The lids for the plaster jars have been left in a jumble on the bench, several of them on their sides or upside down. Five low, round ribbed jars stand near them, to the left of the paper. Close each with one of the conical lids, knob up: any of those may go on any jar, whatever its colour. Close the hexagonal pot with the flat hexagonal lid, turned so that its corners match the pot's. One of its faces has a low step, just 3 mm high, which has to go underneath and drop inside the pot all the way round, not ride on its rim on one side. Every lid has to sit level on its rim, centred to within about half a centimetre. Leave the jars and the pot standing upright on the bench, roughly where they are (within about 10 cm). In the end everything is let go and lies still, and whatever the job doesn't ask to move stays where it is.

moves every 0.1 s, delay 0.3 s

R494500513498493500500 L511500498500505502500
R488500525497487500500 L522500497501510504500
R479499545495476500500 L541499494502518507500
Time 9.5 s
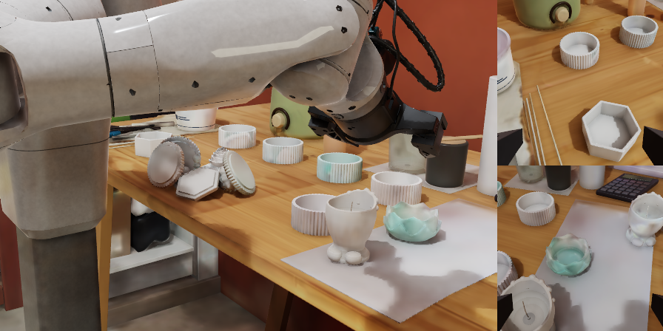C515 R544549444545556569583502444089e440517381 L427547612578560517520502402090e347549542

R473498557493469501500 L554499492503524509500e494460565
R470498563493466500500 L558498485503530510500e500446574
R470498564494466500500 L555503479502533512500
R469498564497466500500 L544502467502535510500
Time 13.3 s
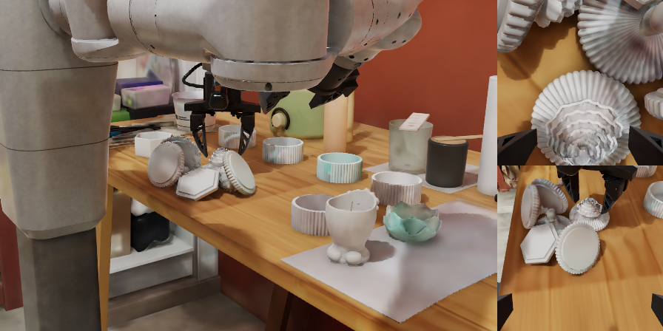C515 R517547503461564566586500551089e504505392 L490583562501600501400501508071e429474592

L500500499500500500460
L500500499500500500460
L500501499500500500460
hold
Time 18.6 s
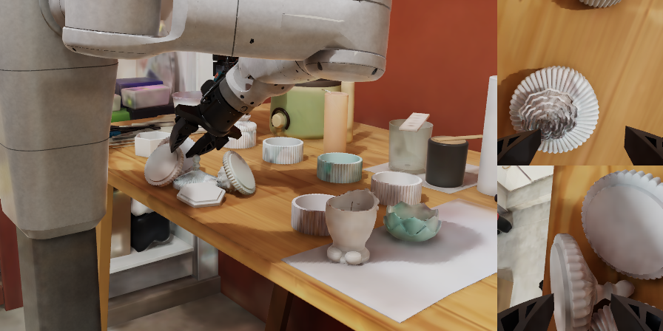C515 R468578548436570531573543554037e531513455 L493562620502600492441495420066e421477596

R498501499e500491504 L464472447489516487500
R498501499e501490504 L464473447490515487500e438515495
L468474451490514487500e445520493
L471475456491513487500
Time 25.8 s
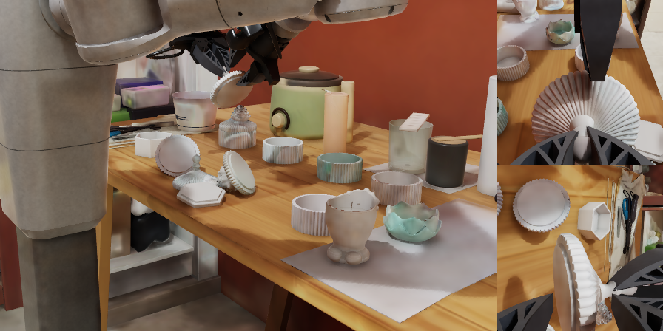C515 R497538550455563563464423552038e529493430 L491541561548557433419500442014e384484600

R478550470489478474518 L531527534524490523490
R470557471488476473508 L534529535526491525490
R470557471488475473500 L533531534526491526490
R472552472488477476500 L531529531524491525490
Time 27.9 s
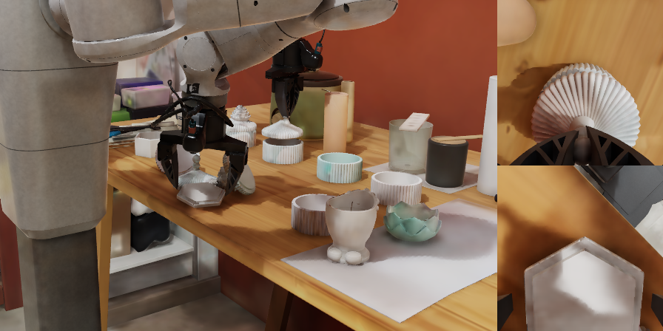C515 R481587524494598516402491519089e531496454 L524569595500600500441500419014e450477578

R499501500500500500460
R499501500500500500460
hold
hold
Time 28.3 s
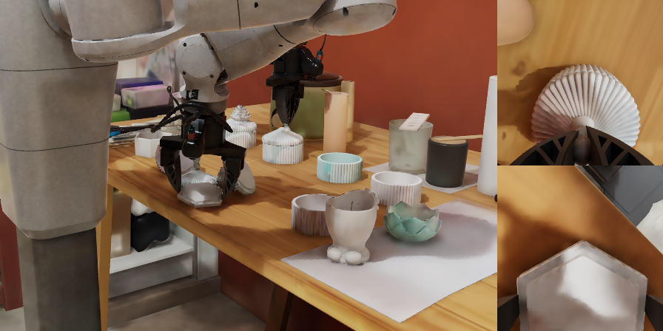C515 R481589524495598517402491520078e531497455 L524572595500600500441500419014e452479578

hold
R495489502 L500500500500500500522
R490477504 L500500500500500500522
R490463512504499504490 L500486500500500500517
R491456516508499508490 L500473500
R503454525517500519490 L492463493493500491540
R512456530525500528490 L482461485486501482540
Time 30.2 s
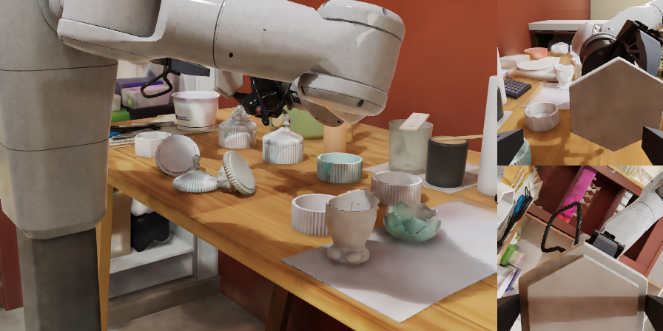C515 R492540555429501570464413466079e529518432 L489539566571512431430501429089e371499598

R501498500 L499502499
R501498500 L499502499
L499502499
hold
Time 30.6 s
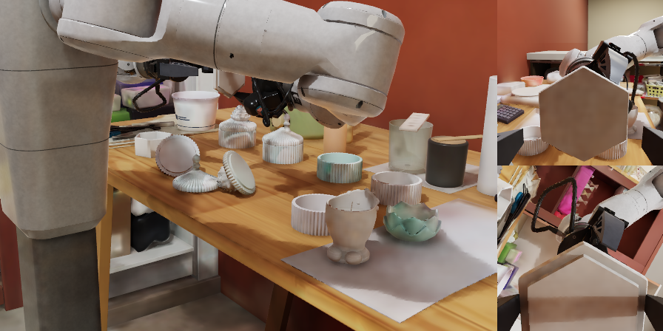C515 R492540555429501570465413465079e529519433 L485538564571500430430501429089e369501597

hold
hold
hold
L507501493499500501500
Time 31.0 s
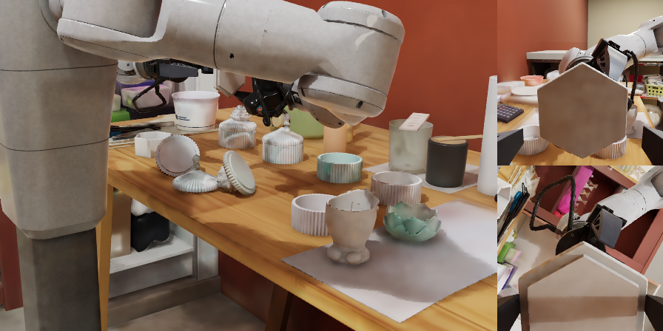C515 R493539555429500570465413465079e529519433 L485539564571500429429501429089e370501597

L514501486
L516500481
L516500482
L514500485
L512500486
L507500492500500500460
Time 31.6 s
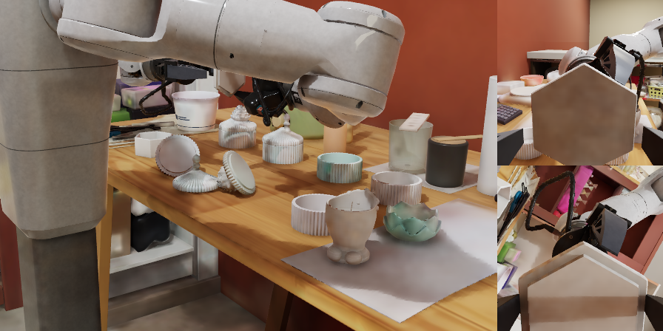C515 R493539555429500570465413465079e529519433 L490539559571500430430499429089e374500599

L502499496500500500460
L501499499500500500460
L500499499500500500460
L500499499500500500460
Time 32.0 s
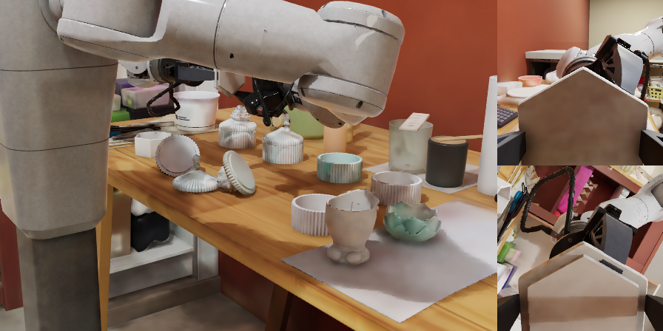C515 R493539555429500570465413465079e529519433 L494539555571500430430499429079e379498601

hold
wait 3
R500500501500500500514
R500500501500500500512
R499500500500500500511
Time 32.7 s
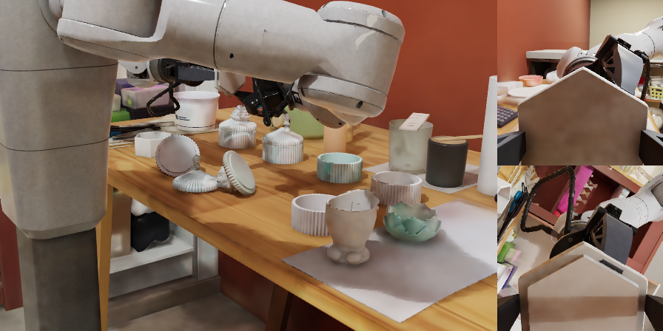C515 R493539555429500570465413465079e529519433 L494539555572500430430499428078e378498601

hold
hold
hold
hold
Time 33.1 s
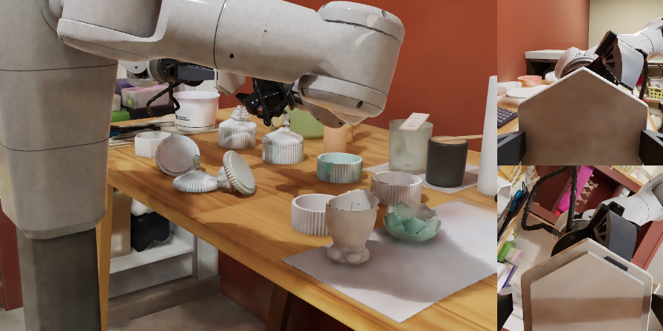C515 R493539555429500570465413464089e529519433 L494539554571500430430499429078e378498601

R509500491
R518500483
R521508484488503503460 L493506510508504503490
R517514488476506507460 L486512519516507506490
R504516498469507509462 L480517536526510509490
R493518507465507510481 L474521543532513512490
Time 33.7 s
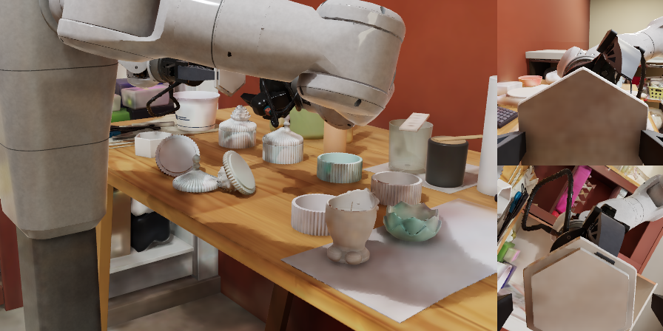C515 R497539551429501571466412468083e528517430 L493540555570502429429500430078e378498601

R485518510464506511492 L474519549535513512490
R484518511464506511500 L473519548535514512490
R484520512463506511500 L472520547536516513490
R485520512463505511500 L472521545536516513490
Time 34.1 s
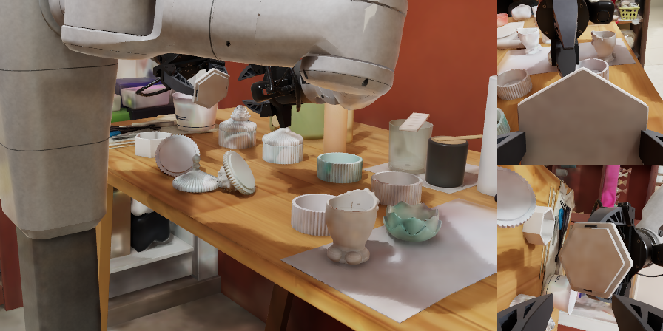C515 R499547552436525572480403516039e528511429 L483550568553542426417511446078e375495599

R487520513463506510500 L472521545535515513490
R489520513463507509500 L470522544535515514490
R488520513463506510500 L472520540532515513490
R488520514463506510500 L474519536530515512490
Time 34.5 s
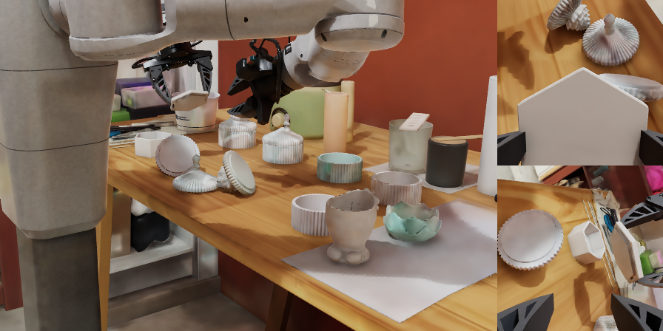C515 R493554556435546560499420560038e531502440 L472559586530579447406516471078e378489599

R489520515464507510500 L481514525522510509490
R489520515464507510500 L487509515514507506490
R489520514465507510500 L494504507507503503490
R489519515466507510500 L498502501e504491498
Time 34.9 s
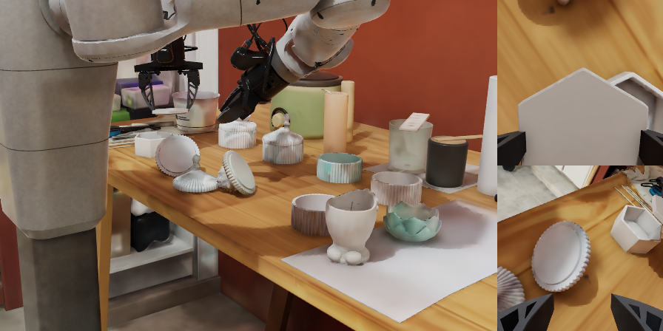C515 R488563561430563533519472594038e529496465 L459569606504599491400504500078e380484599

R492515512476505507500 Le504490498
R495511510485504504500
R499505505492502501500
R499503502
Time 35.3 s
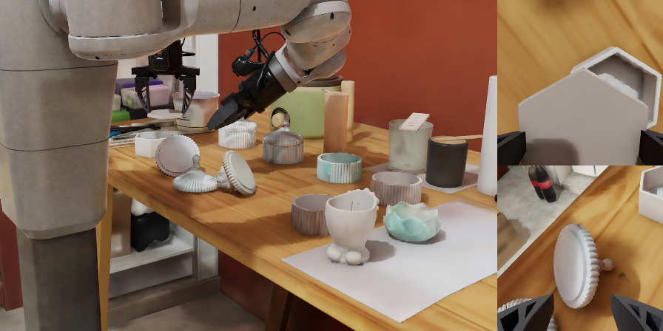C515 R483570565422561508529524593038e521502486 L456571608501600500400501504078e381482598

hold
hold
hold
hold
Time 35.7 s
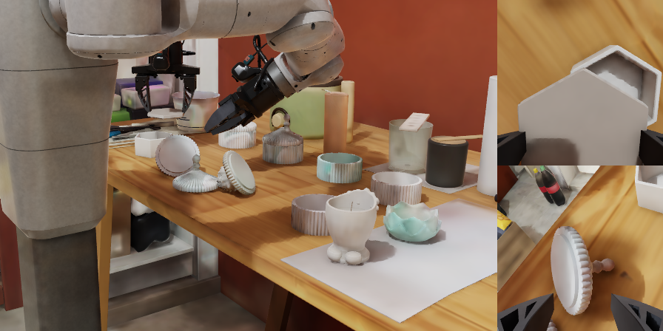C515 R482571567420560504530534589038e517506493 L457570609501600500400501504078e381481598

hold
R492507501 L492507496
R484513502 L483515493
R480516500 L483518492
R480515499499499501500 L487515494499500499490
R483513499 L493512497
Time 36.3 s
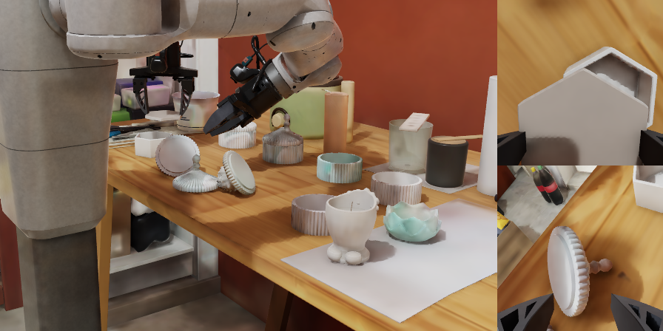C515 R481573568421561505531534589038e517506493 L454572608500600501400500504078e380482598

R484511499 L497510498e499499499
R491507499500499500463 L499509499e503495500
R496503499500499500463 L499507500
R499501500500500501477 L500504501
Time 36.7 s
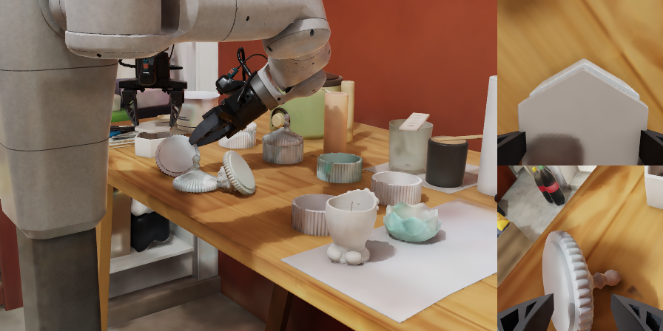C515 R474579568420560504530534589038e516509494 L450578606501600500400501505078e375487598

R500501500500500500483 L499503500
R500501500500500500483e498497502
R499501500500500500483
hold
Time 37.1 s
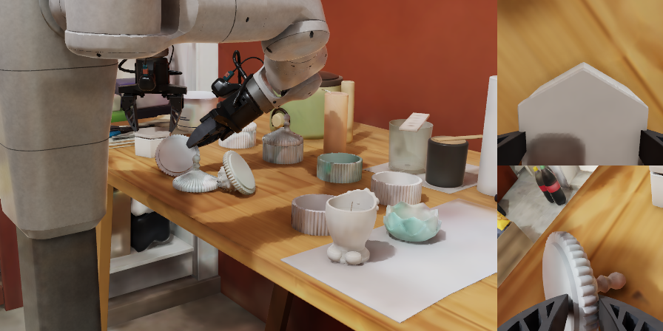C515 R472580568420560503530534589018e515509494 L450581605501600500400501505078e376486598

hold
hold
R500489500 L500500501500500500514
R500477500 L500500501500500500512
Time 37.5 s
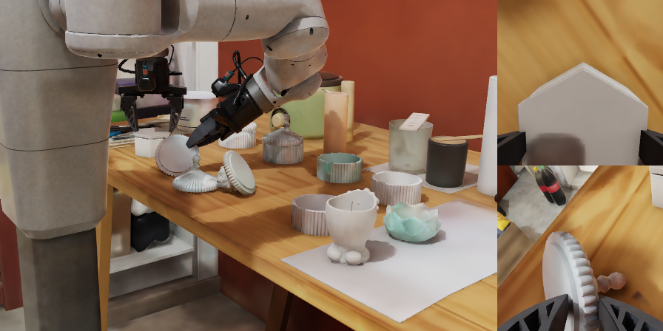C515 R472580568420560503530534589018e515508494 L450581605501600500400501505078e376486598

R504462499506499498490 L500487500500500500511
R507455497511497496490 L500475500
R514464492523494491490 L511465492491496496460
R518477488532491486490 L518462484483493493460
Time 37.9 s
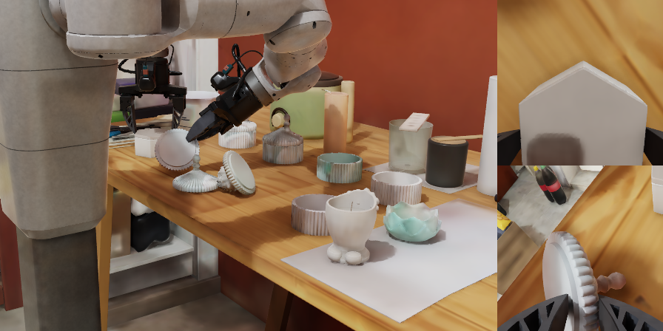C515 R472574567421561504530533589018e517504492 L449580606500600500400500504088e375486598

R520482482533490485490 L527468478475488491462
R518484482533490486490 L533477471468485489481e510495503
R519487482533490486490 L532483470465484490492e511499504
R519487482533490486490 L530485470465484491500
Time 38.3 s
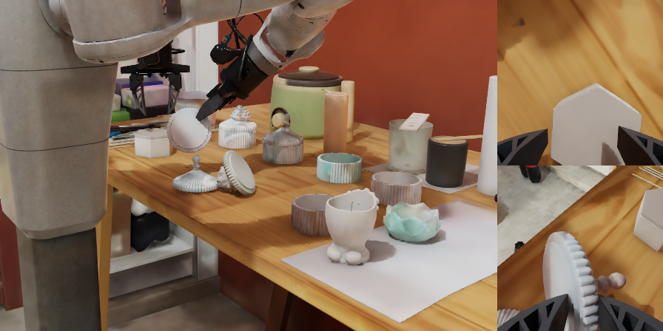C515 R479563565432570520522494597018e524492477 L454567600506598481400506496051e374485597

R518487482533491486490 L531486470465484491500
R518487481533491486490 L531486469465484491500
R517488482531491488490 L528487470467485491500
R516489484530492489490 L527487471467486491500
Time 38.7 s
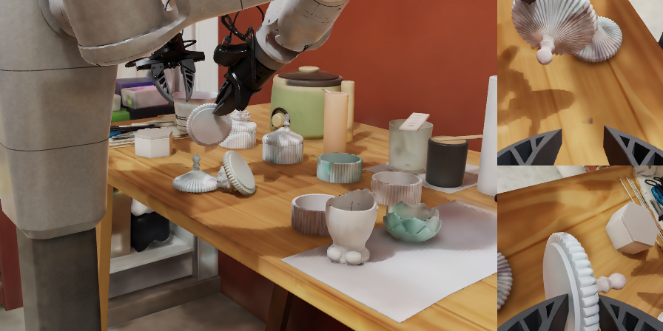C515 R488558559444569546499444583018e529487455 L468558586530574440406512469038e378486599

R511493487521495492490 L519492478475490494500
R507494490513497496490 L511498484484494497500
R503495496507498499490 L505499491492497498500
R501499498 L500501497
